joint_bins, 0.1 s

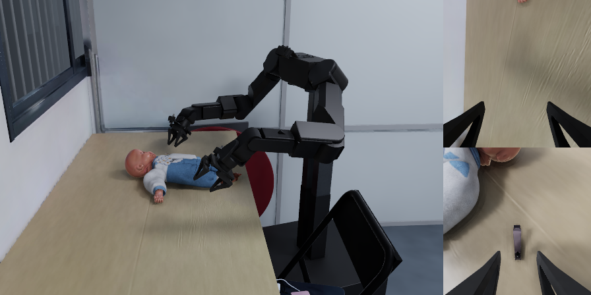R joints -21 39 16 -76 -42 30 46, 513 -319 67, 60 39 -70, 54 -84 0, 43. L joints 48 -51 -39 74 -16 -54 -2, 575 375 163, 65 -27 -71, -74 -1 -68, 74. Camera 991 1685 794, -32 -88 -34, -94 34 0

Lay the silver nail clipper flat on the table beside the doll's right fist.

128 128 128 128 128 128 128 108 128 128 128 128 128 128 128 192
